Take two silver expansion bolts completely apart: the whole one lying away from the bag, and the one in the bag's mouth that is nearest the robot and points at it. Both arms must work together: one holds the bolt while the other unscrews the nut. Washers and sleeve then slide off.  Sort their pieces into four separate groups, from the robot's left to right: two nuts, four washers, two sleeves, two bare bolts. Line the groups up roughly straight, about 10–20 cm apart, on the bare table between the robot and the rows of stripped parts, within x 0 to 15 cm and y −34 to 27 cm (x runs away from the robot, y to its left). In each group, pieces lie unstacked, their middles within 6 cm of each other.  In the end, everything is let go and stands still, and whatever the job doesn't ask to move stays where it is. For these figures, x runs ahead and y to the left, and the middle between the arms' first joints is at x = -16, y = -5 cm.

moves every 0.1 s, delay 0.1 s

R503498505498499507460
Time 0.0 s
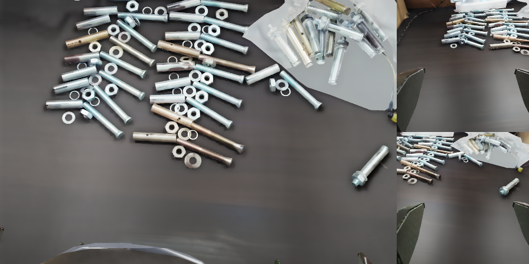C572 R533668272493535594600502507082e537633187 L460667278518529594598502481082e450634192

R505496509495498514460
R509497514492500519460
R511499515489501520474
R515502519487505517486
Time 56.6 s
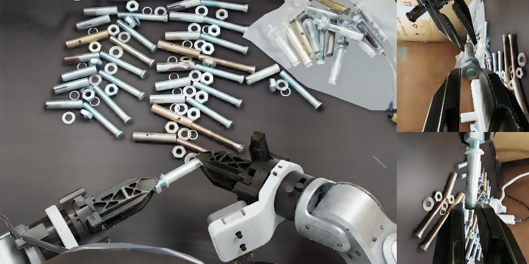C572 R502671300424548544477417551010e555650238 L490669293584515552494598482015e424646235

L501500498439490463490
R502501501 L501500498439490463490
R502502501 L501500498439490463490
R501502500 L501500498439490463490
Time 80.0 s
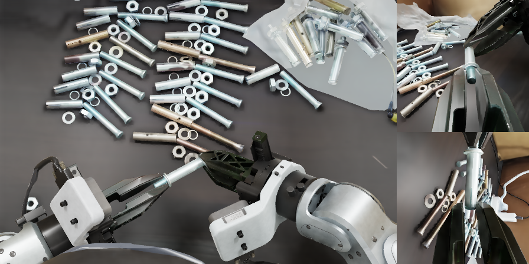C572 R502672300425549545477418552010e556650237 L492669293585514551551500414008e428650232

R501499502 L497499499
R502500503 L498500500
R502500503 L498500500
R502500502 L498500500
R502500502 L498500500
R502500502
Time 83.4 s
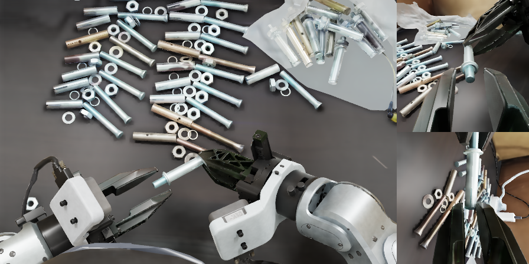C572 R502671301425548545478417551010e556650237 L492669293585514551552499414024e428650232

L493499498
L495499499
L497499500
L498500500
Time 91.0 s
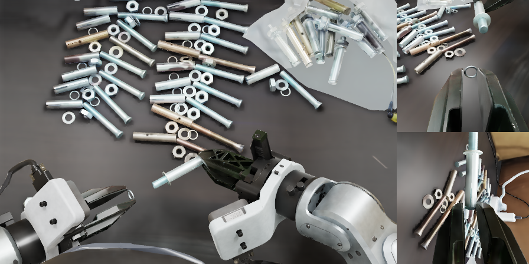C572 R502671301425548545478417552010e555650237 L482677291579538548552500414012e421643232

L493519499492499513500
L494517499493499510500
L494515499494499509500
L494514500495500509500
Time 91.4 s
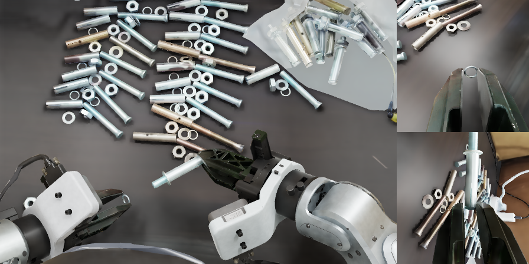C572 R502671301425548545478417551010e555650238 L480683291572554544553499415012e421642236

L495513499495500508500
L496511499497500506500
L497510499497499505500
L497510500498499504500
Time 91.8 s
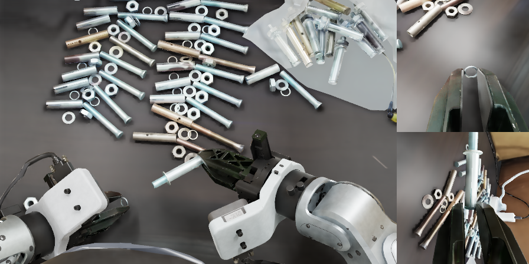C572 R502671301425548545478417551010e555650238 L479687291568561541553499415012e421642238

L497510501498499504500
L497508501499500503500
L497505501
L498502501
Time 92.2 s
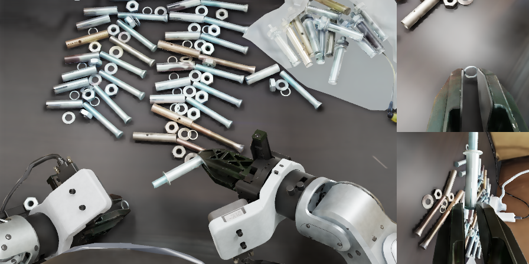C572 R502671301425548545478417551010e555650238 L479690290566564540553498415012e422643239

L498500502
L499500502
L498500502
L498501501
hold
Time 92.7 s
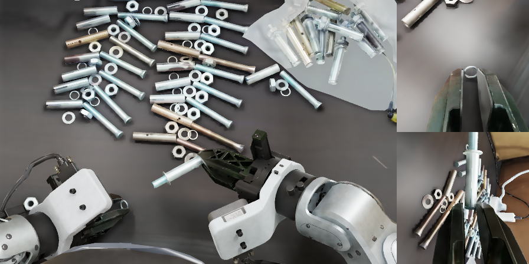C572 R502671301425548545478417551010e555650238 L479690291565564540553499415012e422643239

hold
hold
hold
L500500500500500500514
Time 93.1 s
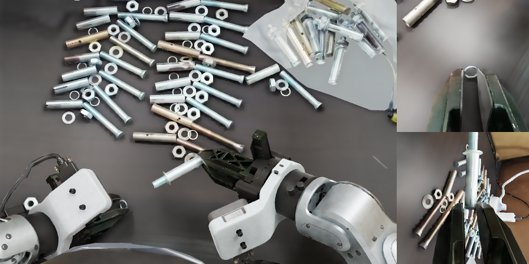C572 R502671301425548545478417551010e555650238 L479690291565564540553499415012e422643239

L500500500500500500508
hold
hold
hold
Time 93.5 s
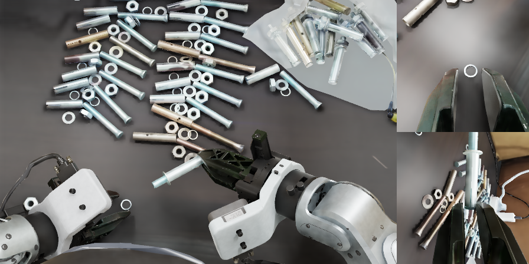C572 R502671301425548545478417551010e555650238 L479690291565564540553499415021e422643239

hold
L504483493501498498506
L509466487502496496506
L520464479504494491500
L529473476506493487500
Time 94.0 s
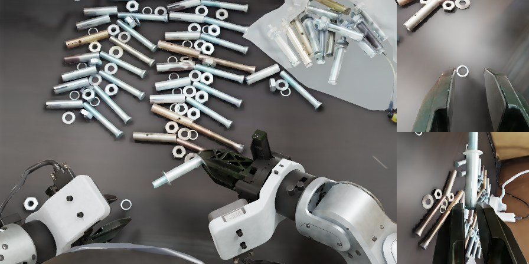C572 R502671301425548545478417551010e555650238 L480685288565563543556499417025e421642236

L528483478506493487500
L526482483509496485500
L524481484511498482500
L516479493513501480500
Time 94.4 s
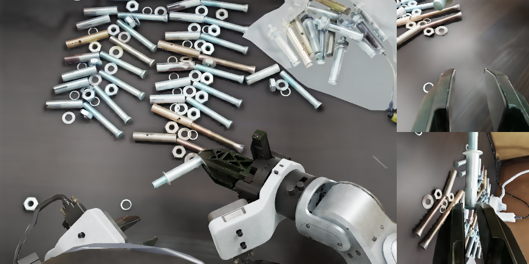C572 R502671301425548545478417551010e555650238 L488679281570548553562496421025e422643228

L507480502514505481500
L495482514514509482500
L489484520512510484500
L488489518508507488500
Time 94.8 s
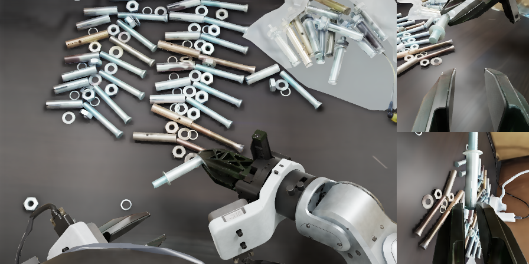C572 R502671301425548545478417551010e555650238 L490673283581524553556497417025e424645225

L491492516505505491500
L494494515504505493500
L495494515504504494500
L496496511502503496500
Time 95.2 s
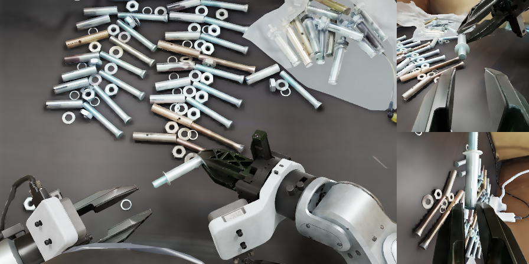C572 R502671301425548545478417551010e555650238 L487670289587512548548500412025e425647229

L501498507500501497500
L505499505
L508500504
L509501503
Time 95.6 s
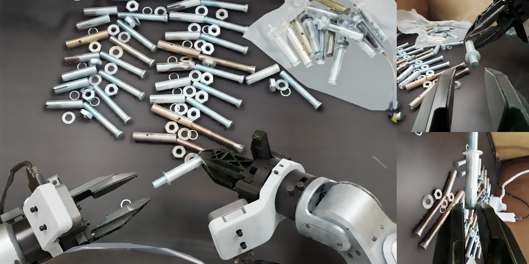C572 R502671301425548545478417551010e555650238 L487669292588509547547501412025e426648232

L509502503
L508502502
L506502500
L503501499
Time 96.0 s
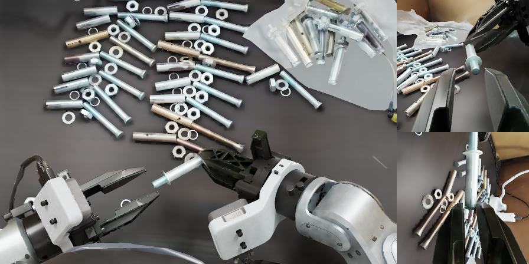C572 R502671301425548545478417551010e555650238 L489669293588508547547500412025e427649233

L502501499
L502500499
L502500499
L502500499
L502500499
hold
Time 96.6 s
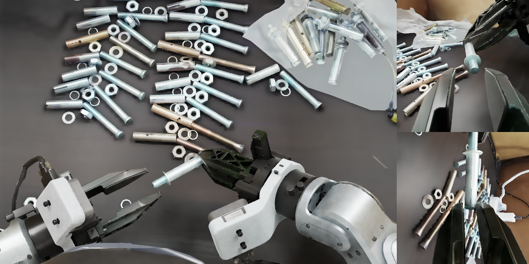C572 R502671301425548545478417551010e555650238 L489670293588509547547499412025e427649233

hold
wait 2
L504499501500497500500
L507498502500495500500
L506499501500496500500
